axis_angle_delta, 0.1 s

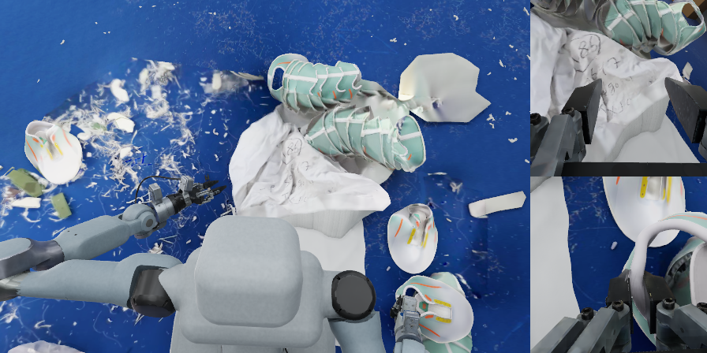R 10 -525 231, 56 -27 -79, -13 -96 23, 10. L 355 149 383, 54 -77 -35, -53 -63 57, 52. Camera -10 -21 1517, 33 1 -94, 5 -100 1

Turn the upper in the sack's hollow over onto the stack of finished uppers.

right position: -1.8 -2.1 -2.4; rotation: -0.74 0.64 -0.21 2.5; gripper: 0.0
left position: 0.0 0.0 0.0; rotation: 0.77 0.16 -0.62 0.2; gripper: 5.2
